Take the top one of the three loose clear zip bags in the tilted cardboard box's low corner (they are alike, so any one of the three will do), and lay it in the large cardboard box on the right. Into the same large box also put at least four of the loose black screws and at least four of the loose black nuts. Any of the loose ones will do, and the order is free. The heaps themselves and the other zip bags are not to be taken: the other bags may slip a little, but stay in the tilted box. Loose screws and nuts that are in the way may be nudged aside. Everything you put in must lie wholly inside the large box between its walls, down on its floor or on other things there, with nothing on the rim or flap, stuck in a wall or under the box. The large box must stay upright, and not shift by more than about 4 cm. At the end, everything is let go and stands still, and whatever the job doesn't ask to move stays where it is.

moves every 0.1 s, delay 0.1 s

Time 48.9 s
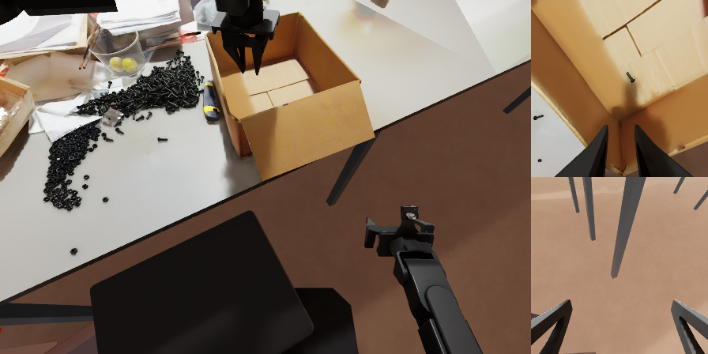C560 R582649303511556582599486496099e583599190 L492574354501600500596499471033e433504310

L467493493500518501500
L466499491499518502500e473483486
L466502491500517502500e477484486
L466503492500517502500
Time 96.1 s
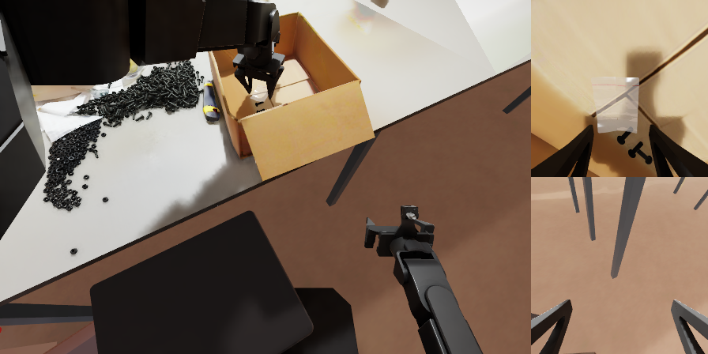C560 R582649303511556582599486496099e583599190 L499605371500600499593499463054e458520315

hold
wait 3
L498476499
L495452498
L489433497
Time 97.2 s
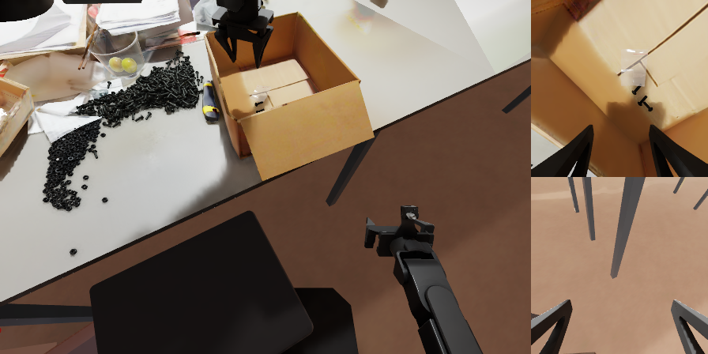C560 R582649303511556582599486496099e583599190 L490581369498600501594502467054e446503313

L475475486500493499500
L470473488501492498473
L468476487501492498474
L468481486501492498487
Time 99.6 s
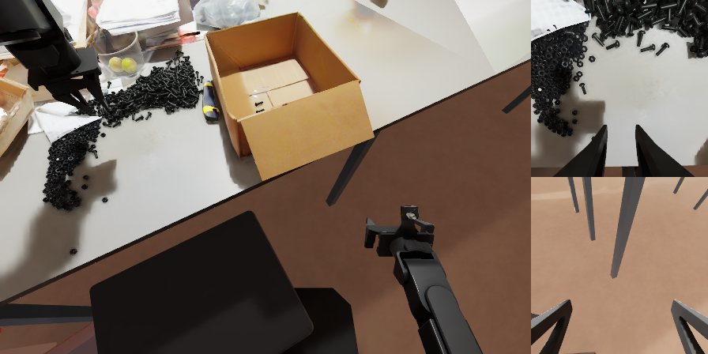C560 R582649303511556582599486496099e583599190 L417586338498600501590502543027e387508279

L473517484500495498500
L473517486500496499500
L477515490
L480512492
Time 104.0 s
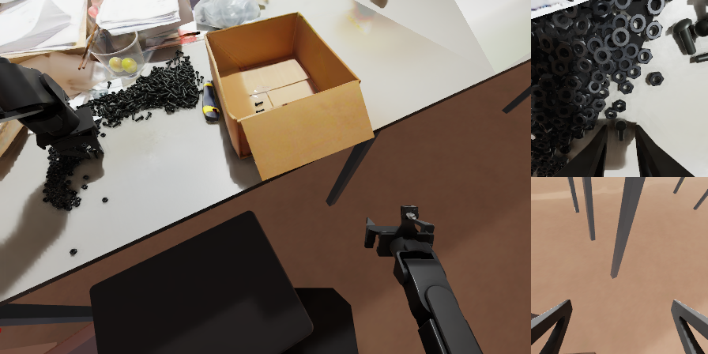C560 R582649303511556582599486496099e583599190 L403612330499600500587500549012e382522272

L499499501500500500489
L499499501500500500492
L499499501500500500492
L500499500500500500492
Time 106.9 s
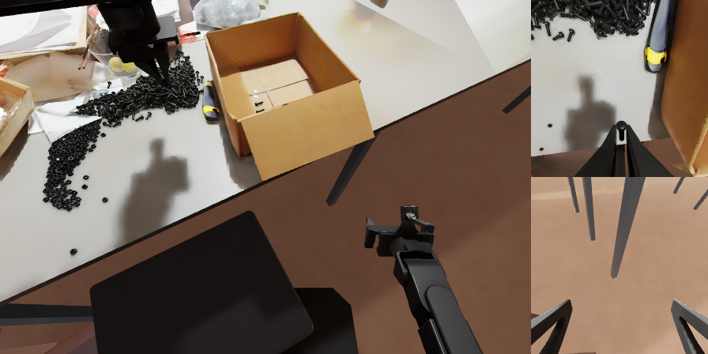C560 R582649303511556582599486496099e583599190 L456576347500600499596500527009e409506299

L532487515501504500492
L533488514501504500492
L531491514501503501492
L531494514502503501492
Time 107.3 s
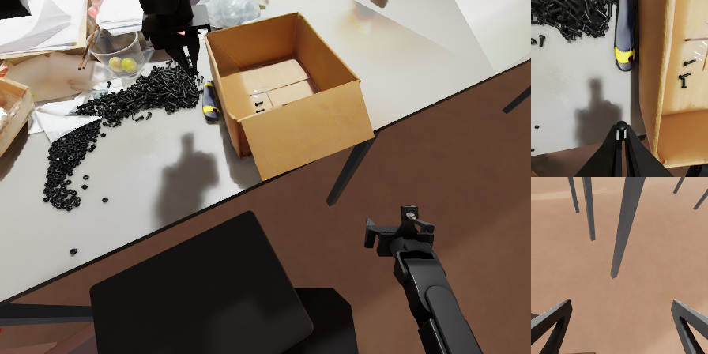C560 R582649303511556582599486496099e583599190 L469574351500600499598500521009e418505304

L531495514502504500492
L531499514501504500493
L530503514501503501493
L529509513500503501493
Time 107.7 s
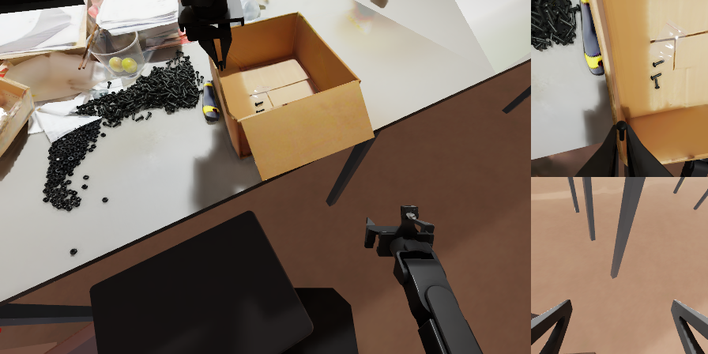C560 R582649303511556582599486496099e583599190 L482573356501600500599499515009e430505309

L527515511500503501493
L522523510500502501493
L521528507499502501493
L517530506
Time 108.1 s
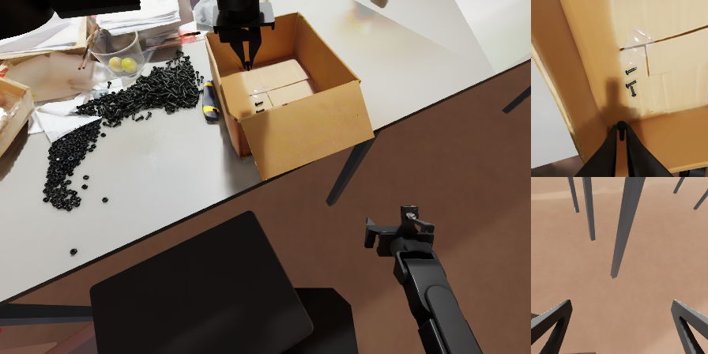C560 R582649303511556582599486496099e583599190 L494578360501600501600499509009e442508313

L515531506
L511534505
L508533504
L503523502
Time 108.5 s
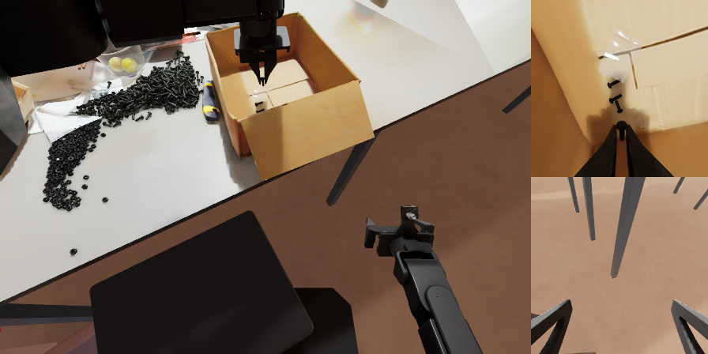C560 R582649303511556582599486496099e583599190 L501592363501600500600499508009e450516315

L500519501
L500518502
L501520500
L502518498
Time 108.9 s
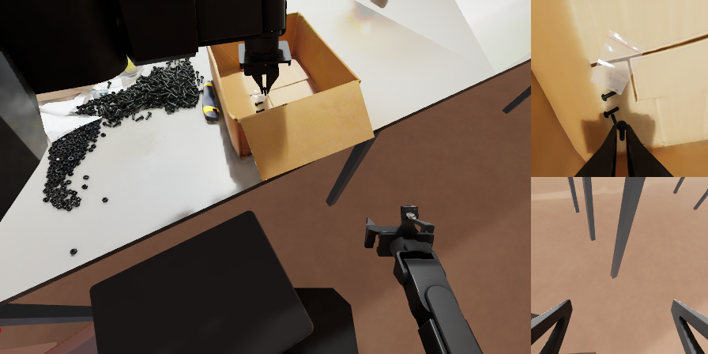C560 R582649303511556582599486496099e583599190 L502598363500600500600500509009e453521315

L500512500
L499510501
L499510500
L499511498
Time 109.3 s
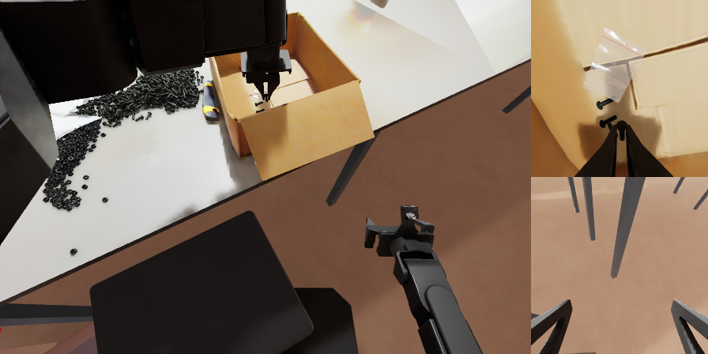C560 R582649303511556582599486496099e583599190 L502601364500600500600500509009e454524315

L500511498
L500511499
L500509499
L499506499499500500514
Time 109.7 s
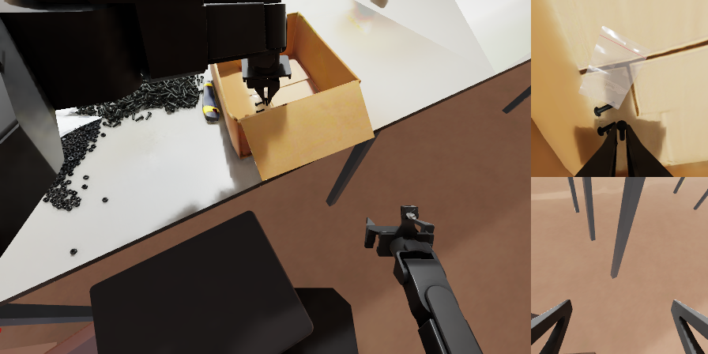C560 R582649303511556582599486496099e583599190 L502604363500600500600500509009e455526315

L499503500500500500511
L499502500500500501508
L499502499
L499502499
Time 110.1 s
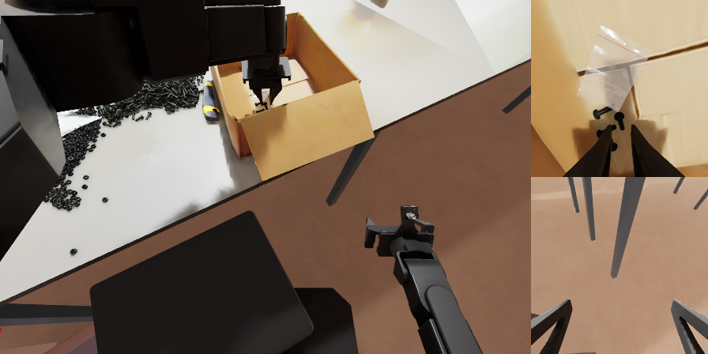C560 R582649303511556582599486496099e583599190 L502605364500600500600500509019e455526315

L499502499
L499502499
hold
hold
hold
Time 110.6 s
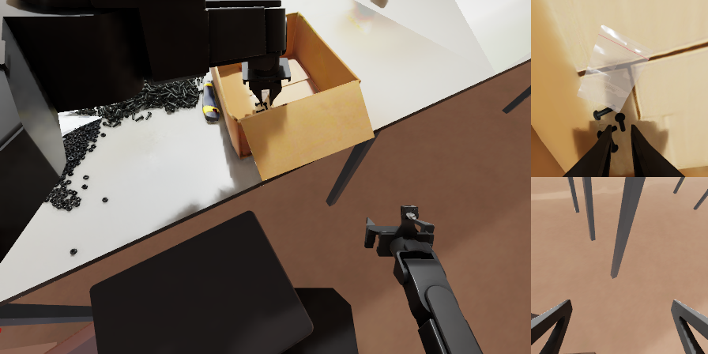C560 R582649303511556582599486496099e583599190 L502605363500600500600500509019e455526315

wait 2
L498475498
L496451497
L491432497503502499500
L479426498505500499500
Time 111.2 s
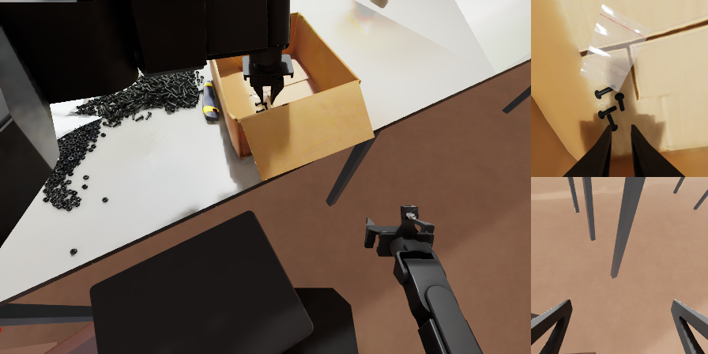C560 R582649303511556582599486496099e583599190 L502594360498600498600502509019e451520315

L474446491502502498500
L479463486501505498500
L479472482501505499500
L477472482501505499500
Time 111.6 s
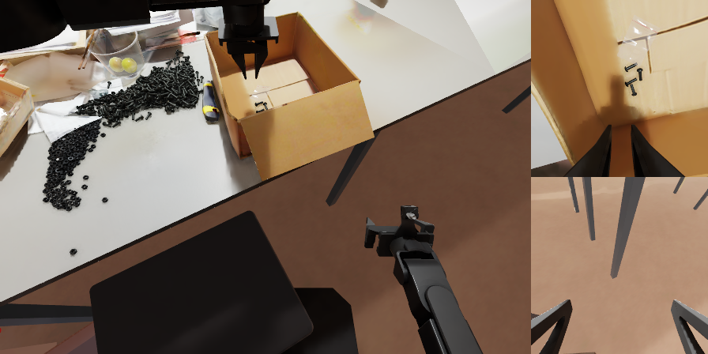C560 R582649303511556582599486496099e583599190 L494581357499600499600501507019e440509313

L472473482501505499516
L470477481502505499516
L469483479501505499509
L469487477501506500500
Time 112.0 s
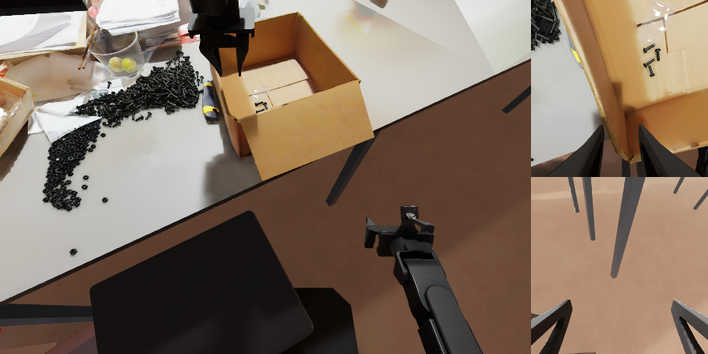C560 R582649303511556582599486496099e583599190 L484574350500600499600500501033e428504309

L469489478501505500500
L470489479501505499500
L470492479502505499500
L469494479502505500500e468486478
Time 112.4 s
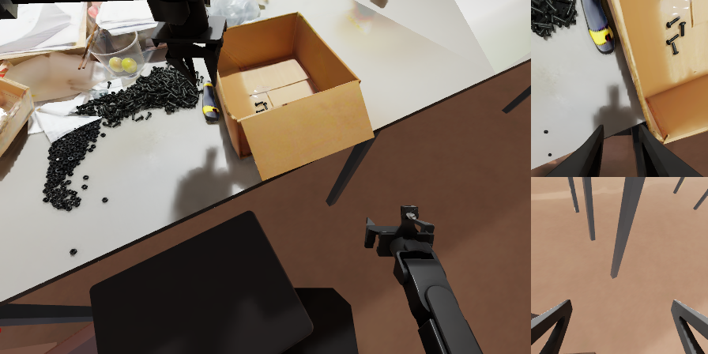C560 R582649303511556582599486496099e583599190 L471573340500600499600500494034e414502301

L469496477501505500500e470487477
L468495478502505500500
L468498478502505500500
L468501477501504500500
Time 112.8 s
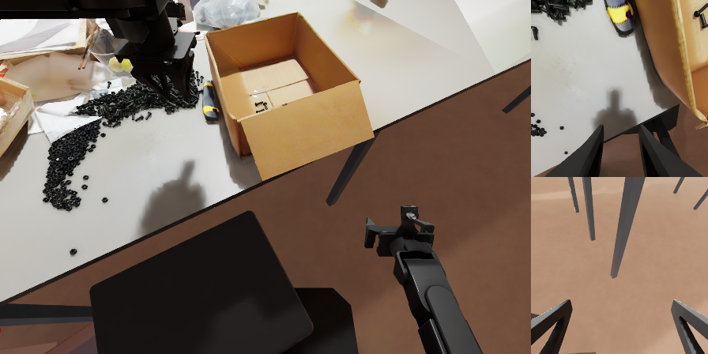C560 R582649303511556582599486496099e583599190 L461575333500600499599500487034e404500294

L470501478501504500500
L470501478502504500500
L470503478502504499500
L471503478501505499500
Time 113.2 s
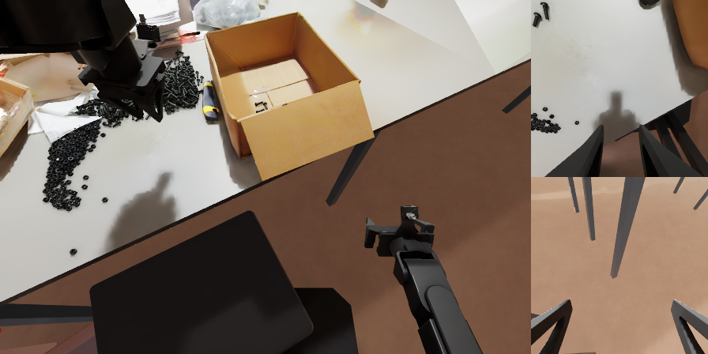C560 R582649303511556582599486496099e583599190 L449579325499600499598500481034e393501285

L471505479501504500500
L473506479501503499500
L474506479501503499500
L472508479501503499500
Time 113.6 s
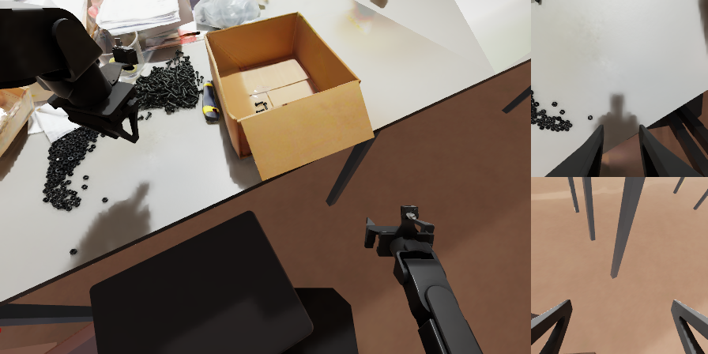C560 R582649303511556582599486496099e583599190 L437584316499600500596501474034e384503273

L474510478500504499500
L474512478500503499500
L476514478e482513468
L475517477499500499500e483516468
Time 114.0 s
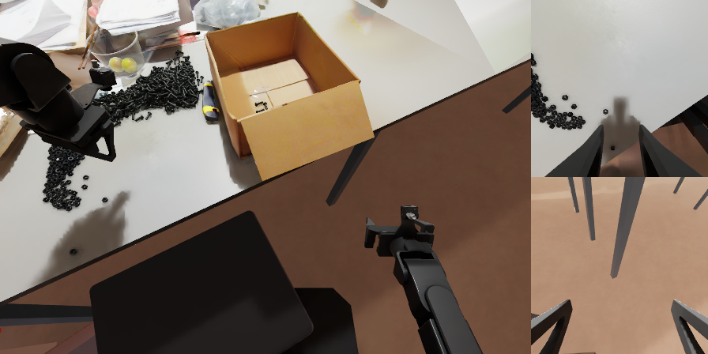C560 R582649303511556582599486496099e583599190 L426589310498600502595502468034e377505263

L479519477
L482515485
L486511489
L491514491
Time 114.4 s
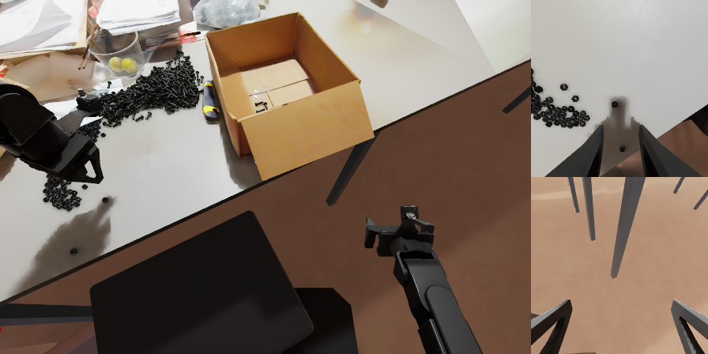C560 R582649303511556582599486496099e583599190 L421596303500600500594500466034e374509256

L493514496
L495513497
L496510498e499509498
L498508499e498508498
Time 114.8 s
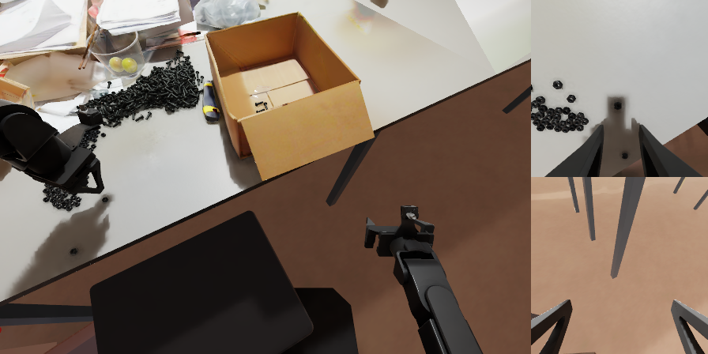C560 R582649303511556582599486496099e583599190 L419601302500600500595500467034e373511255

L499505501
L498502503
L499503502
L500505501
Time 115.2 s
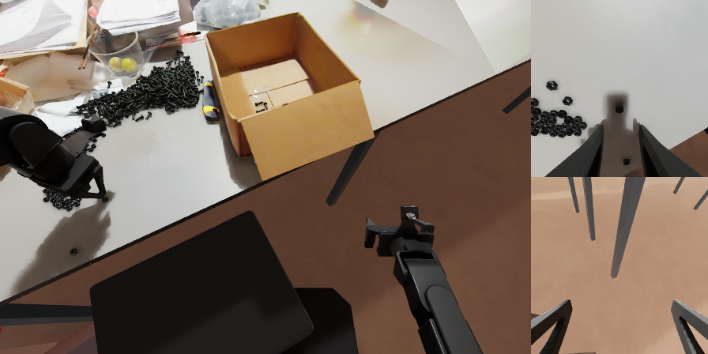C560 R582649303511556582599486496099e583599190 L418604301500600499595500468034e373513256

L501503502
L501500502
L501499502
L500499502
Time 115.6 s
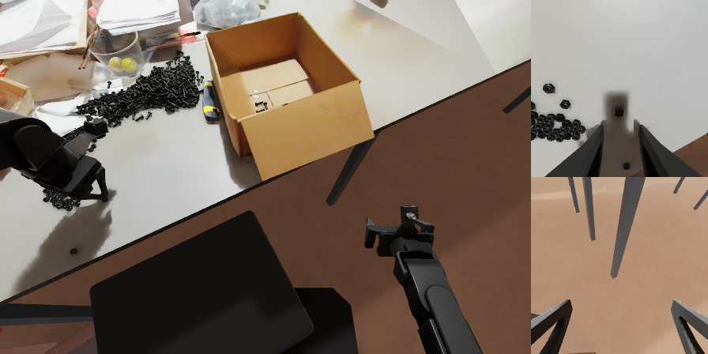C560 R582649303511556582599486496099e583599190 L418605301500600500595500468034e374514256

L500498501
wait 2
L500505500
L500509500
L499511499
L499509499
L499509498
